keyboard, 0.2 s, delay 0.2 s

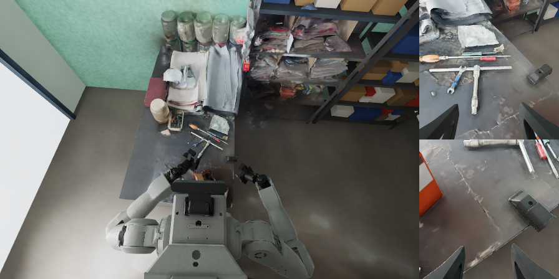R 202 1270 366, -61 63 48, 61 0 79, 45. L -70 1136 425, 49 50 71, 83 -1 -56, 59. Camera 1373, 1 90 43, 100 -1 0

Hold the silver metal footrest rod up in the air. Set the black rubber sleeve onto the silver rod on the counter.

R> a1 s1 k1 q4 l1 L> d20 f11 w8 e5
